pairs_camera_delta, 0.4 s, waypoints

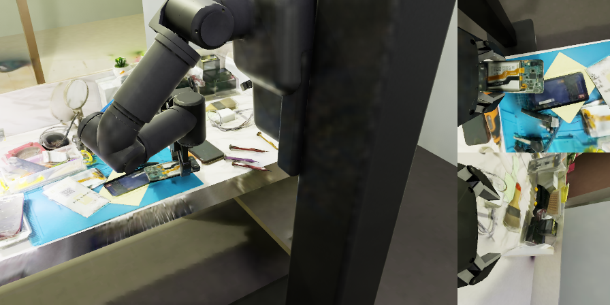R 81 -241 1634, -53 15 83, 75 -36 55, 107. L -137 40 1321, 0 84 55, -40 -50 77, 72. Camera 807, 0 -83 -55

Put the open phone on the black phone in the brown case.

L: position x=+24 y=-37 z=+43 rotation rx=+0.3 ry=+25.7 rz=+16.8 grip=-6
